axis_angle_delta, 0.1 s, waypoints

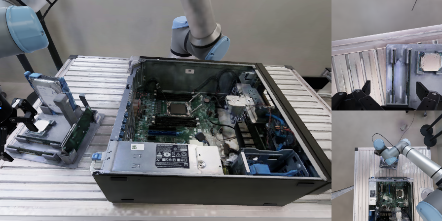R 506 -465 65, 0 0 -100, -98 17 0, 87. Camera 760 -116 476, -69 5 -72, 2 100 6

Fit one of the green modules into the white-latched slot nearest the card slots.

position: -0.1 -0.1 -1.0; rotation: -0.20 0.55 0.81 0.7; gripper: 2.5
